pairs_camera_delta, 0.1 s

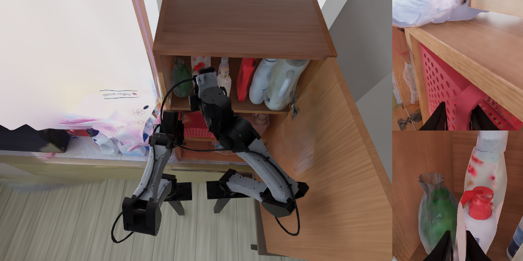R 8 -155 681, -28 -75 60, 96 -26 12, 12. L -74 -5 946, 17 -18 97, -2 -98 -17, 22. Camera 972, -1 -46 -89

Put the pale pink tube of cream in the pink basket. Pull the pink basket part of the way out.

R: position x=-16 y=+32 z=-8 rotation rx=-0.3 ry=-6.3 rz=-9.5 grip=-7 | L: position x=+15 y=+34 z=-13 rotation rx=-10.4 ry=+9.5 rz=+4.3 grip=-7
